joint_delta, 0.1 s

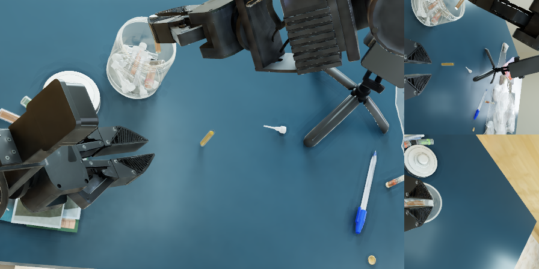R joints -75 -18 74 -83 -97 54 -35, 544 93 141, 44 39 -81, 66 -75 0, 9. L joints -5 72 -38 -123 45 8 -16, 374 105 104, 40 -79 -47, -89 -46 0, 16. Camera 116 226 703, 43 -29 -86, 1 -94 33

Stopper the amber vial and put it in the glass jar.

R496548534584554487572491 L500500500500500500500499
